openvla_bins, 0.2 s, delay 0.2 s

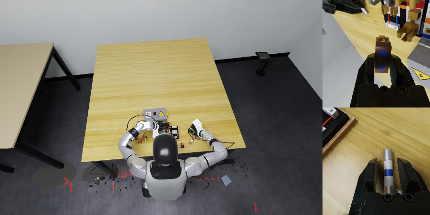R 220 160 1271, -48 -16 86, 78 -53 34, 27. L 42 122 1176, 69 4 72, -72 14 68, 19. Camera 1181, -1 -53 -85

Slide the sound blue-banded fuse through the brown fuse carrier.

126 127 131 128 128 128 82 128 128 128 128 128 128 19
